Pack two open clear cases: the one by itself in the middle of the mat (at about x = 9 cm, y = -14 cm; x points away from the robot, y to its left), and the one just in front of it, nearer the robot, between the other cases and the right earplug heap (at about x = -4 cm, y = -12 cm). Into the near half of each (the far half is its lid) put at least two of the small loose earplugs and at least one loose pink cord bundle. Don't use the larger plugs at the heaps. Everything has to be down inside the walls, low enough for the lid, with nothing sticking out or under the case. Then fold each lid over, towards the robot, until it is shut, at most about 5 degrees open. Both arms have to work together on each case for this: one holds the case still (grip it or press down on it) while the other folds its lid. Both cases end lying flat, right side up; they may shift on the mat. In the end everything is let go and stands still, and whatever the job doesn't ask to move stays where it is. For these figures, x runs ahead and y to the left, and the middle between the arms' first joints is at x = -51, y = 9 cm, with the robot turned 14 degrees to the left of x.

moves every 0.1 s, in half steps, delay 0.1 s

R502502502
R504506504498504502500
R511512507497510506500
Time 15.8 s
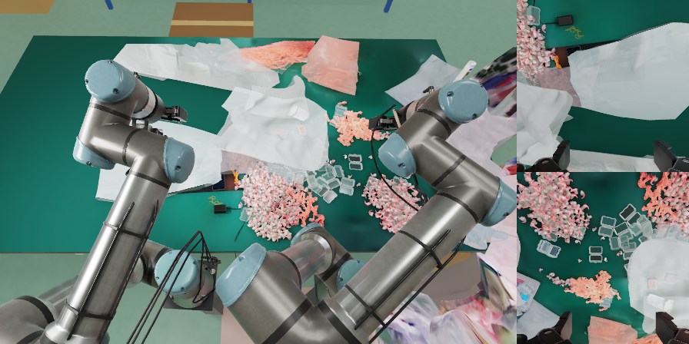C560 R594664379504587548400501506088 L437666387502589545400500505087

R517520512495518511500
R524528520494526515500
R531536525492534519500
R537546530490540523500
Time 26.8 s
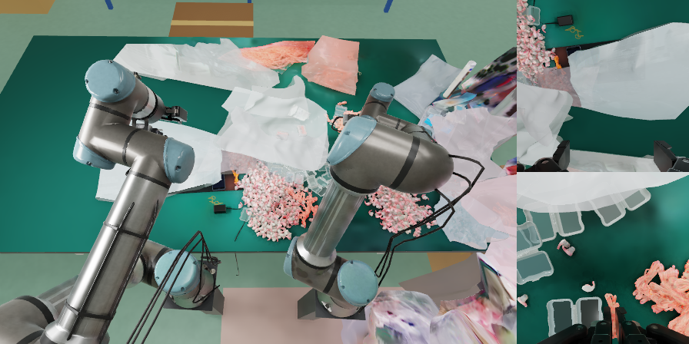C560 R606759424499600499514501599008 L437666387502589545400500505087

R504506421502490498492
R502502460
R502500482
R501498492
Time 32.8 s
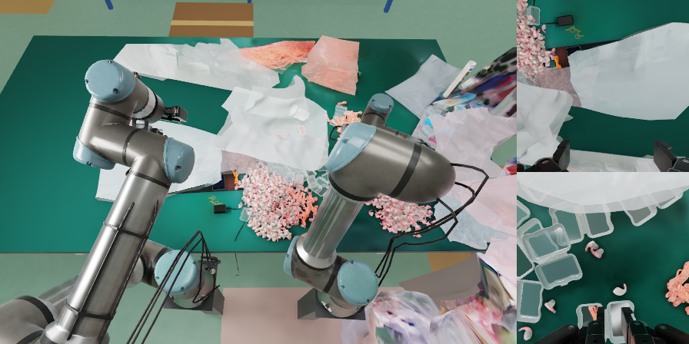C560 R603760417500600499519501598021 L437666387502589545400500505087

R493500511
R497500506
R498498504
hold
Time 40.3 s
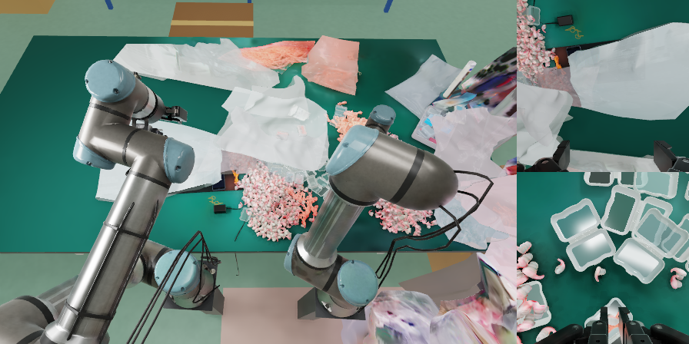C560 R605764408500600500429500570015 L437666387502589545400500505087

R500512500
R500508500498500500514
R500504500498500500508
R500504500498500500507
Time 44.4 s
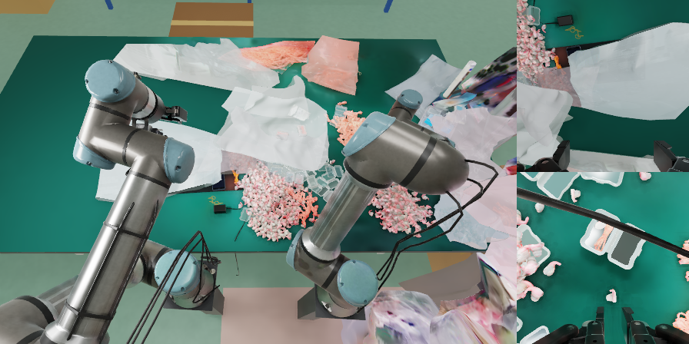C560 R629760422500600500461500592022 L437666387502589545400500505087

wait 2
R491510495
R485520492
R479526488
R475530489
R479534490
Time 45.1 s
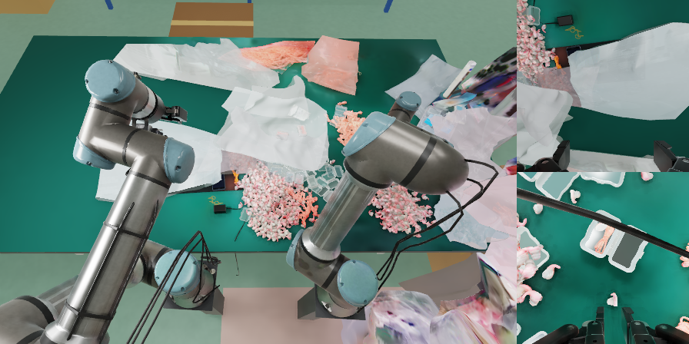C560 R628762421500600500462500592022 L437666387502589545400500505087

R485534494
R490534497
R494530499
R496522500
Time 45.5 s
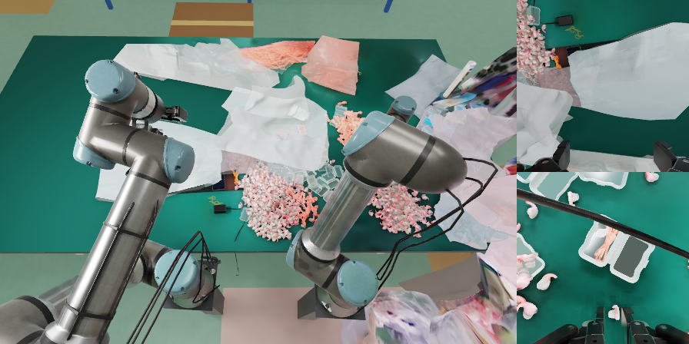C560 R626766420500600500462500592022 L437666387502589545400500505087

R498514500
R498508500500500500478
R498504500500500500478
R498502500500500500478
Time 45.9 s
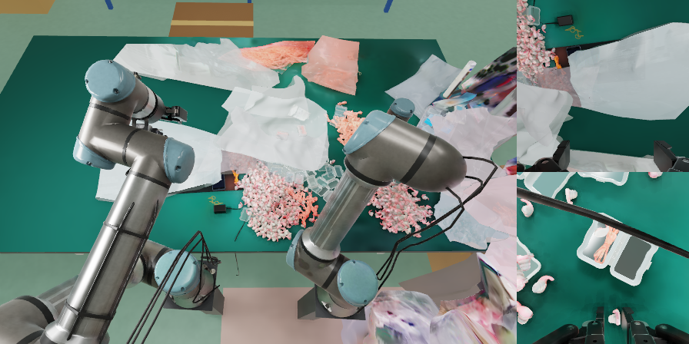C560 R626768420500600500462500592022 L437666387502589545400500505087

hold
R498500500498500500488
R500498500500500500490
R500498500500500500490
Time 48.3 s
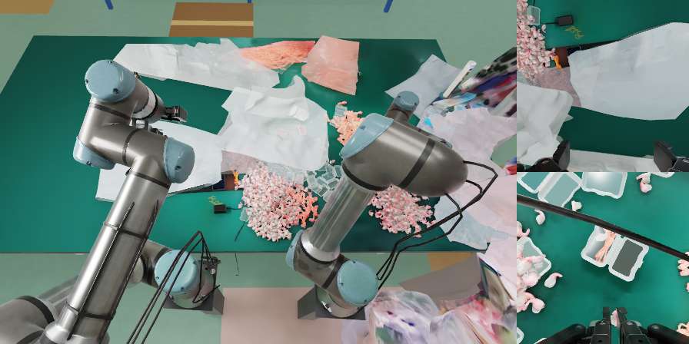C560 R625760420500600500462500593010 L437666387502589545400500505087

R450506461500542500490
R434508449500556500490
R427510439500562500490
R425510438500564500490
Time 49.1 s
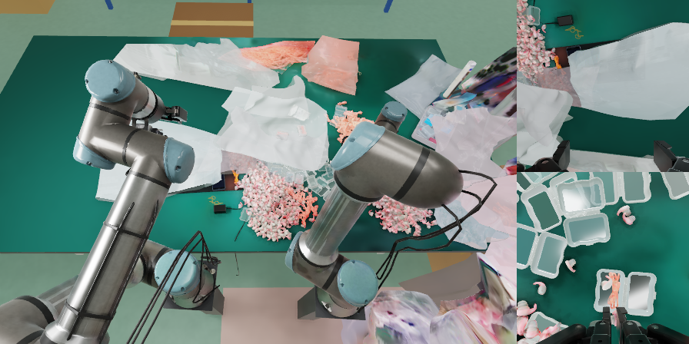C560 R613762409500600500502500600009 L437666387502589545400500505087

R487504489500508500491
R493502493
R496502496
R496502498
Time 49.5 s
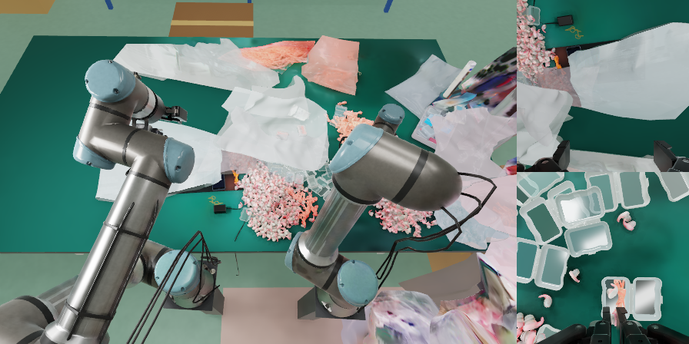C560 R611762408500600500507500600009 L437666387502589545400500505087

hold
hold
hold
hold
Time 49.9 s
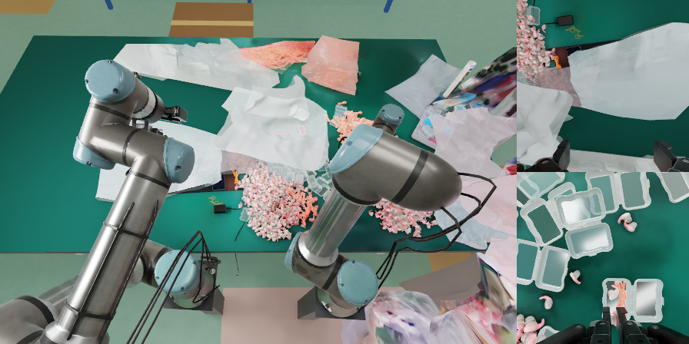C560 R610762408500600500507500600009 L437666387502589545400500505087

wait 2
R500508498
R500516498498502500491
R500522498
R500526498
R500524498
R500518498
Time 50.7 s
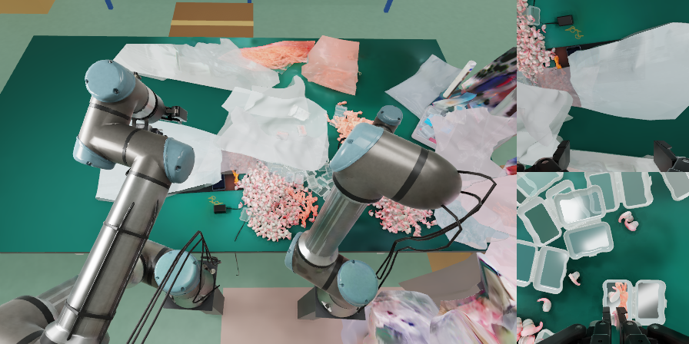C560 R610764407500600500508500600009 L437666387502589545400500505087

R500512498
R500506500500500500514
R500504500500500500511
R500502500500500500511
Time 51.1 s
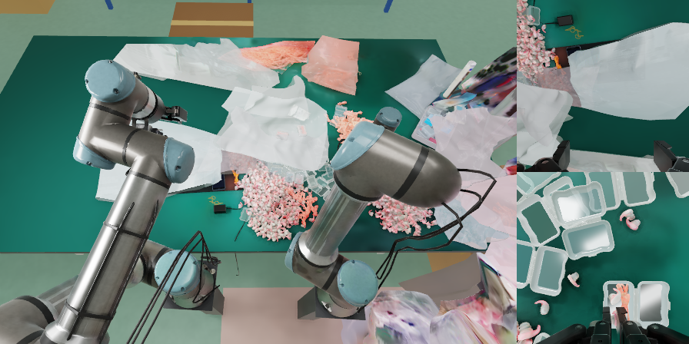C560 R610766407500600500508500600009 L437666387502589545400500505087

R500500500500500500511
hold
hold
hold
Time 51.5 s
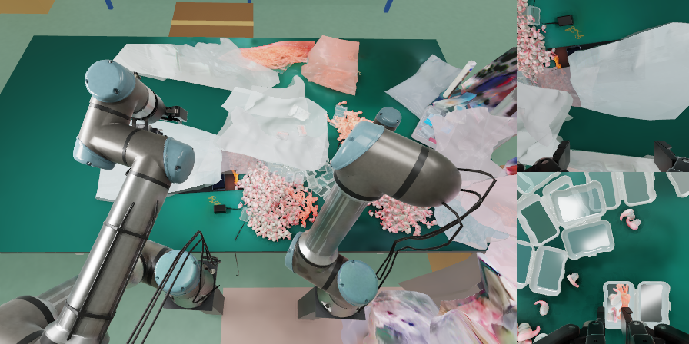C560 R610766407500600500508500600020 L437666387502589545400500505087

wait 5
R500474500
R500448500
R500450502
R500458502
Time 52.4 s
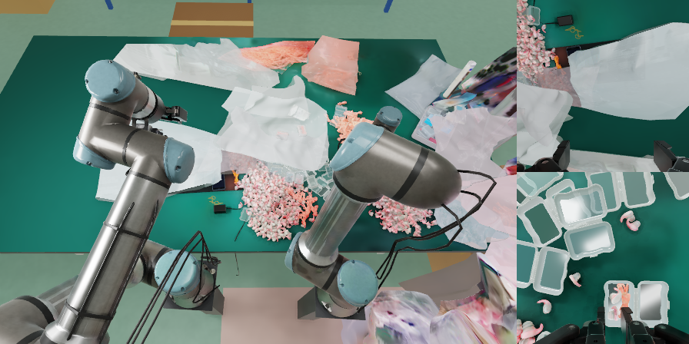C560 R610764407500600499508501600020 L437666387502589545400500505087

R500474502
R500486502
R500494502
hold
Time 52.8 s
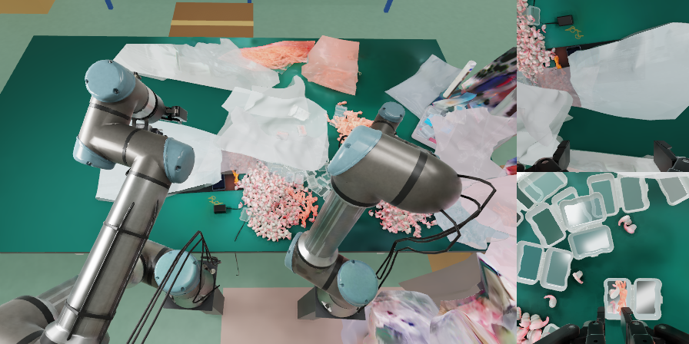C560 R610760407500600499508501600020 L437666387502589545400500505087

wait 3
R500500502500502500500
R501498512500506500500
R503496528498512500500
R503492548498520500500
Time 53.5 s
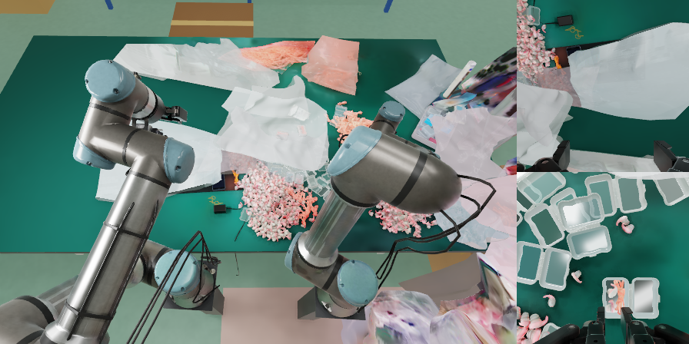C560 R610759408500600500509500600020 L437666387502589545400500505087

R501490568496528500500
R501486586494536501500
R497484605494544501500
R493482619492552499500
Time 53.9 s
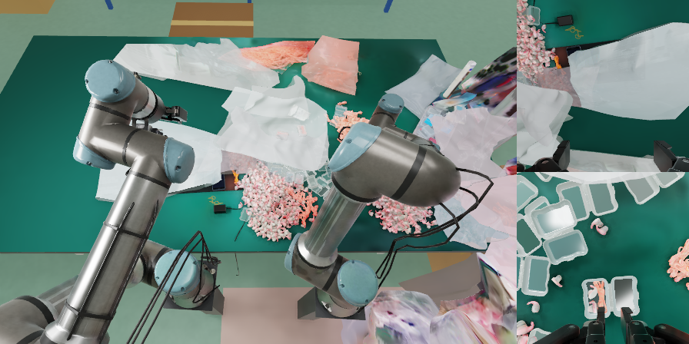C560 R611758416500600498519502598020 L437666387502589545400500505087

R486482632492556499500
R479482641492562497500
R471482648491564495500
R464482651489568493500
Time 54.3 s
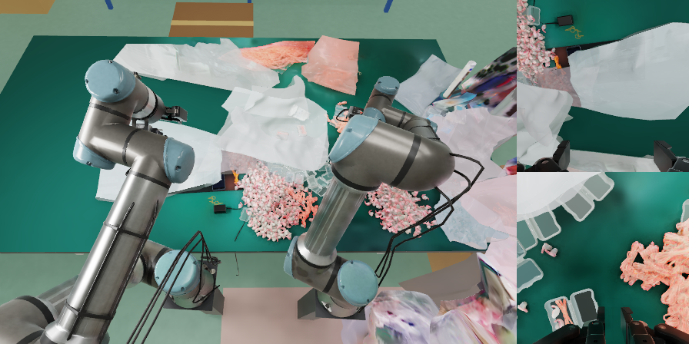C560 R609755431500600495541504591020 L437666387502589545400500505087

R454484650489570493500
R445486647489570491500
R437490641491570491500
R432492634491568489500
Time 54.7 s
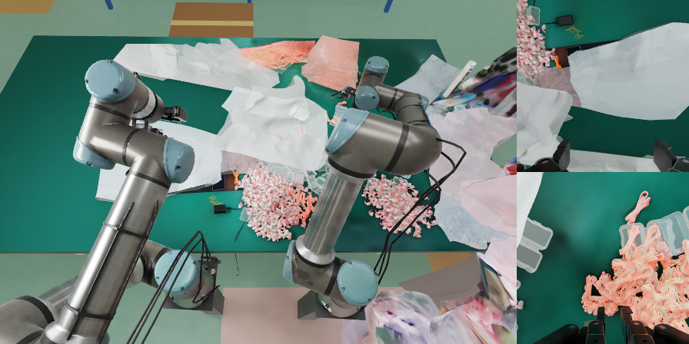C560 R604753449501600491566506575020 L437666387502589545400500505087

R427496624493566489500
R425498612493562489500
R424500599493558489500
R427502586495554488500
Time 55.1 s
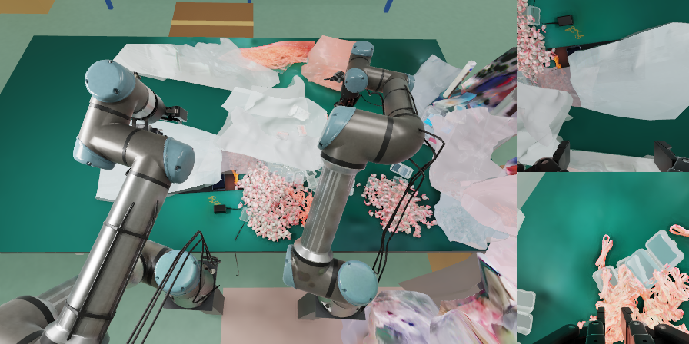C560 R596752465503599487584505554020 L437666387502589545400500505087

R433502571495548490500
R440504559495540490500
R451504545495532492500
R463504532497522494500
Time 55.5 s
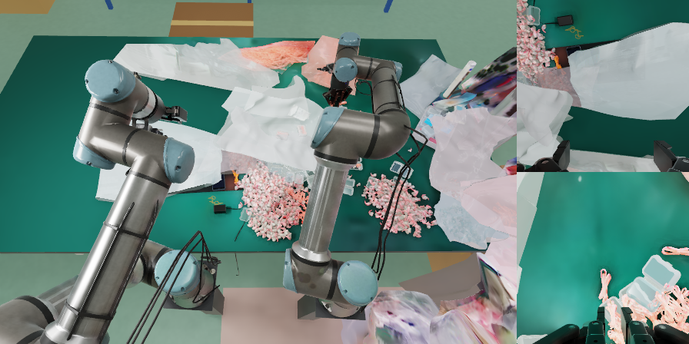C560 R588751474504599485594502535020 L437666387502589545400500505087

R478504518498514496500
R487504509500508498500
R494504505
R498504502
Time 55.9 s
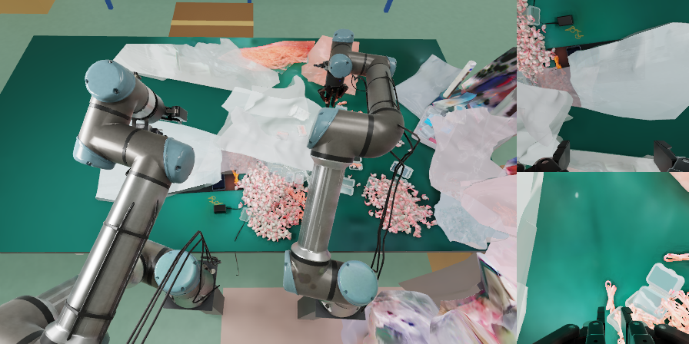C560 R584751477505599483596500528020 L437666387502589545400500505087

R498504500
R500504500
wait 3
R500514498498502500500
R500526496498504500500
R502536496498508500500
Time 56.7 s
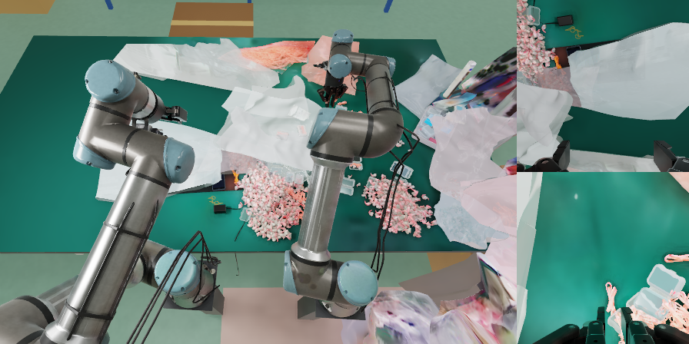C560 R584752478505599483596500527020 L437666387502589545400500505087

R502542496500510500500
R502536496500508500500
R504538496500508500500
R504540496500508500500
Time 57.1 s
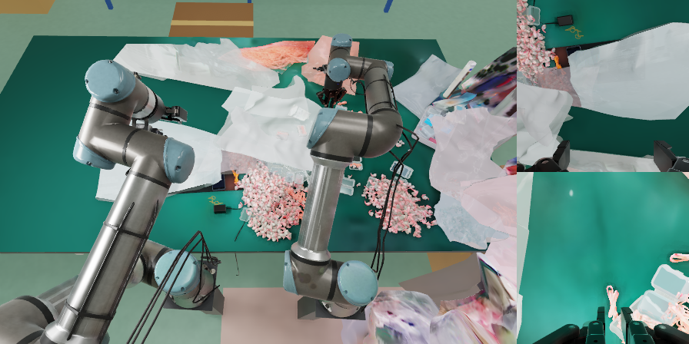C560 R584757477504598483597500524020 L437666387502589545400500505087

R504544496500510500500
R503546494500510500500
R502538496500508500500
R503538494500506500500
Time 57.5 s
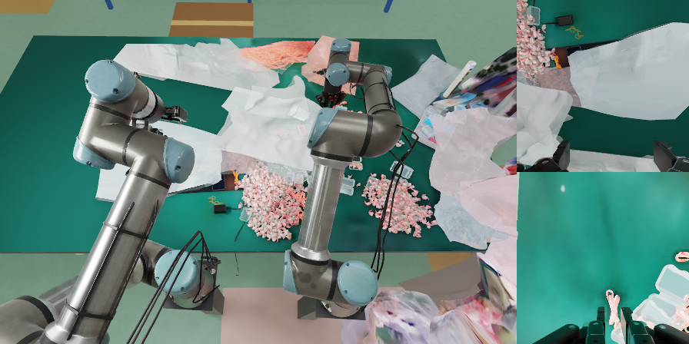C560 R584762477504598483598500521020 L437666387502589545400500505087

R503540494
R503538494
R503530494
R502520496
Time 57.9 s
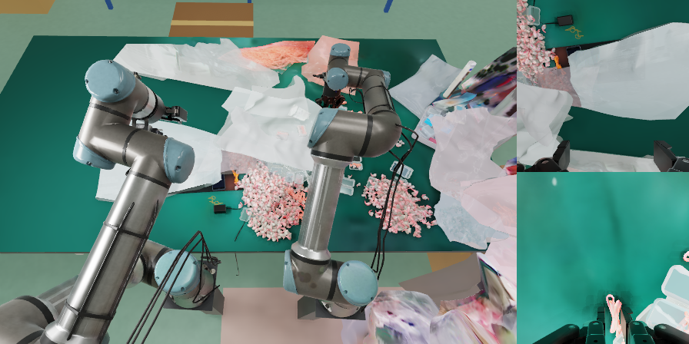C560 R584766476504598483598500519020 L437666387502589545400500505087

R502512498500500500480
R502506498500500500480
R502502500500500500480
hold
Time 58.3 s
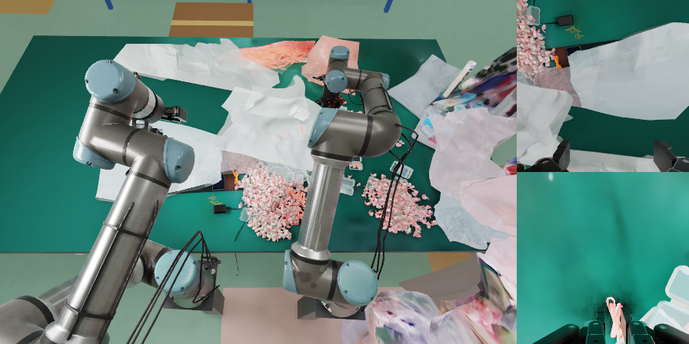C560 R584768476504598483598500519015 L437666387502589545400500505087

R502500500500500500491
R502500500500500500491
R502500500500500500492
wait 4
R498480504
R499460506
R499412506
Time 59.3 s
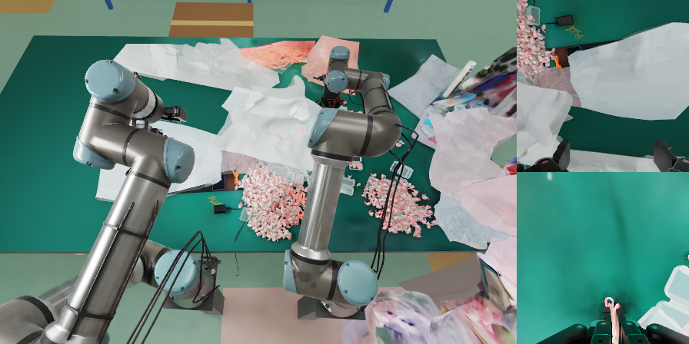C560 R585768476503598483598500519008 L437666387502589545400500505087

R499366506
R499378506
R496404504
R496440502
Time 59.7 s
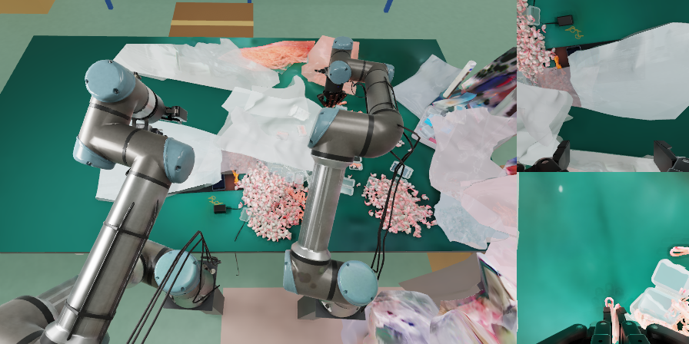C560 R585757476503598482598500519008 L437666387502589545400500505087

R496466502
R498480502
R498486502
R498490502
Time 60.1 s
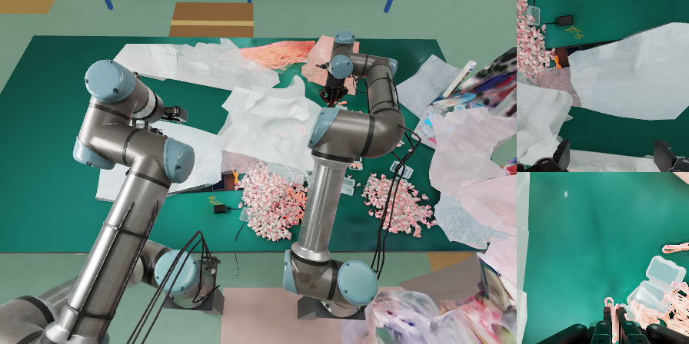C560 R585752476503598482598500519008 L437666387502589545400500505087

R498494502
hold
hold
hold
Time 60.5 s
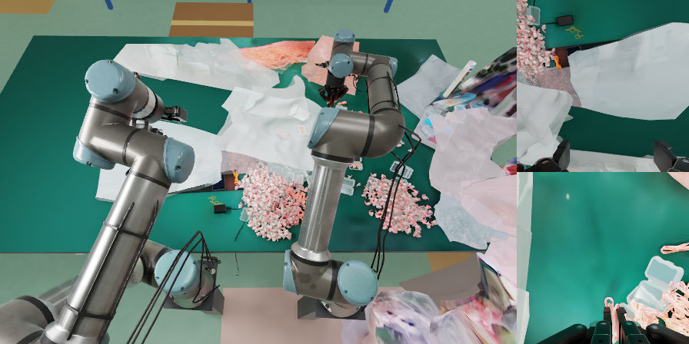C560 R584751477504598483598500519008 L437666387502589545400500505087

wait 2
R502502498
R507500489500496502492
R513498474500488502492
R523494455502480502492
R533492436502470502492
R539490415502462502492
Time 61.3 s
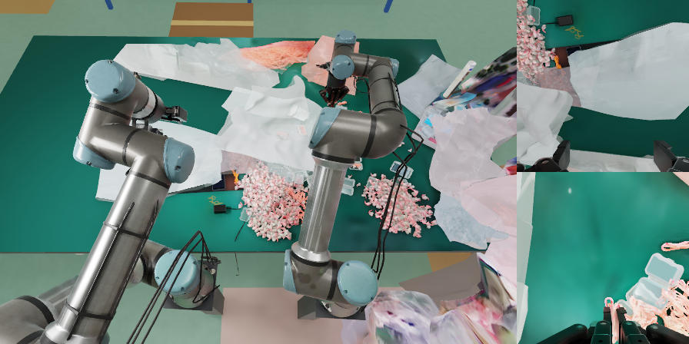C560 R586751474504599483597500523008 L437666387502589545400500505087

R545490393504454502492
R547492370504448502492
R544496350504442502492
R542500329502438502492
